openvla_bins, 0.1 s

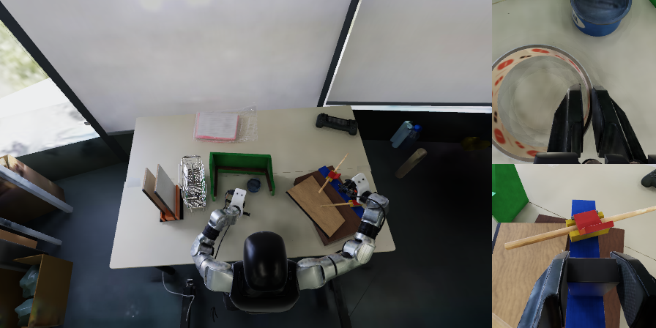R 392 80 1080, -44 -39 81, 84 -48 23, 32. L -15 169 1206, 26 -22 94, 94 28 -20, 7. Camera 1175, -2 -49 -87

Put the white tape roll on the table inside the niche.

128 128 128 128 128 128 0 128 124 132 126 127 125 0
